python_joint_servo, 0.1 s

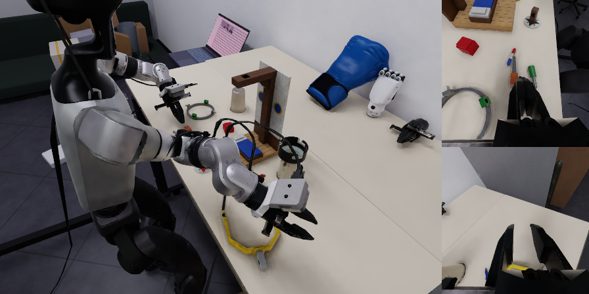R joints -63 13 -71 -35 -70 63 41, 271 -366 135, 62 -64 -46, -77 -59 -22, 28. L joints -33 75 -50 19 -41 -16 -64, 242 195 40, 9 -73 -68, -99 -13 2, 0. Camera -11 -546 585, 36 67 -65, 88 -48 -1
right.servo_j([-1.093, 0.221, -1.239, -0.604, -1.218, 1.108, 0.719])
right.gripper.move(0.028)
left.servo_j([-0.569, 1.304, -0.879, 0.337, -0.710, -0.282, -1.120])
left.gripper.move(0.000)

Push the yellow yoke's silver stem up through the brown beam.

right.servo_j([-1.178, 0.346, -1.333, -0.650, -1.461, 1.140, 0.758])
right.gripper.move(0.027)
